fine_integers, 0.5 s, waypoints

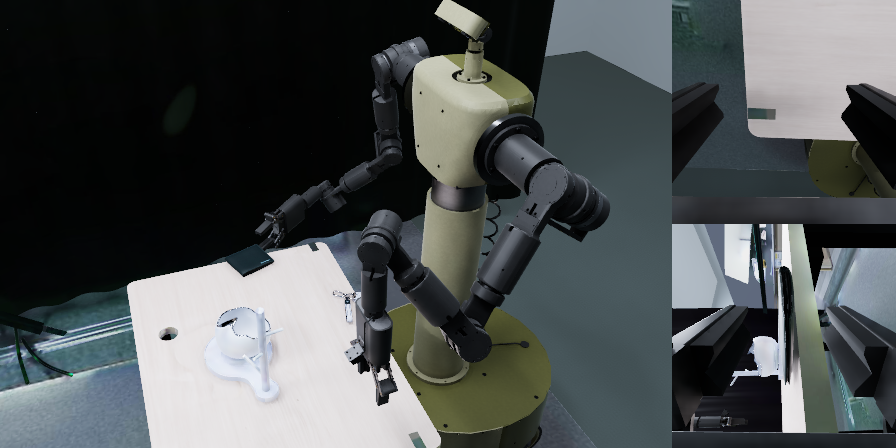R 443 -369 14, 80 60 -5, -4 -3 -100, 49. L 408 417 174, -3 0 -100, 3 -100 0, 74. Camera 787 1239 1186, -28 -78 -56, -94 34 0
44253,-36902,1383,-14959,7470,-7034,4943,40755,41676,17422,31379,526,-409,7423

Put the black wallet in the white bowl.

43846,-36571,992,-14453,7147,-7105,5030,40753,41679,17423,31381,529,-395,7423
